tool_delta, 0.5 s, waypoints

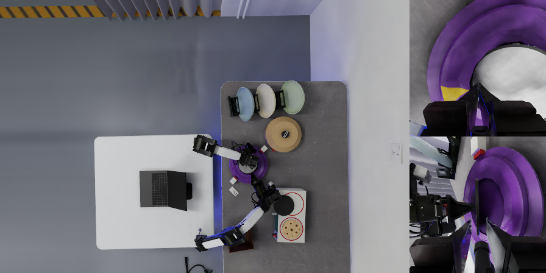R 257 1936 -226, -34 48 81, 35 86 -37, 20. L 198 1979 -137, 11 99 -11, 68 -15 -72, 0. Camera 2005, -1 100 0, 100 1 0

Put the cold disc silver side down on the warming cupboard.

R502499514500496499501 L499503500498499501500
